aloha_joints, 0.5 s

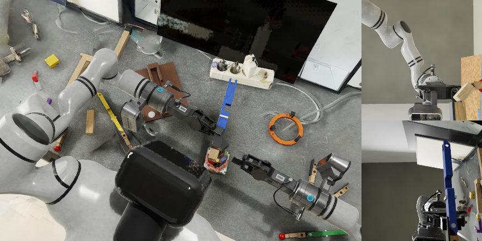R joints 17 88 -119 -57 -29 -88 147, 253 -73 262, 0 100 -1, 0 -1 -100, 30. L joints -21 -108 93 60 61 88 9, 286 2 259, 0 -100 -3, -1 3 -100, 15. Camera 2 -65 1013, 32 19 -93, 51 -86 0
[-0.358, -1.879, 1.618, 1.043, 1.067, 1.533, 0.150, 0.23, 0.299, 1.531, -2.076, -0.989, -0.514, -1.534, 2.574, 0.45]

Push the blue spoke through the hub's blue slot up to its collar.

[-0.370, -1.889, 1.610, 1.021, 1.061, 1.546, 0.171, 0.00, 0.336, 1.552, -2.075, -0.960, -0.515, -1.521, 2.583, 0.45]
